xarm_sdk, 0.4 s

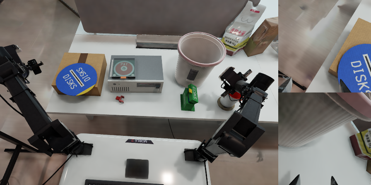R 351 -424 204, 84 23 -49, 51 -64 58, 29. L 255 511 306, 64 38 -67, 51 -86 0, 57. Camera -186 -9 864, 54 3 -84, 6 -100 1
right.set_servo_cartesian([351.4, -424.0, 204.4, 129.8, -40.6, 76.5])
right.set_gripper_position(283)
left.set_servo_cartesian([255.2, 510.6, 305.9, -179.9, -47.9, 31.0])
left.set_gripper_position(548)

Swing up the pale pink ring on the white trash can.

right.set_servo_cartesian([366.1, -408.3, 236.8, 107.6, -21.8, 110.2])
right.set_gripper_position(288)
left.set_servo_cartesian([255.2, 510.7, 306.2, -179.9, -47.9, 30.9])
left.set_gripper_position(545)
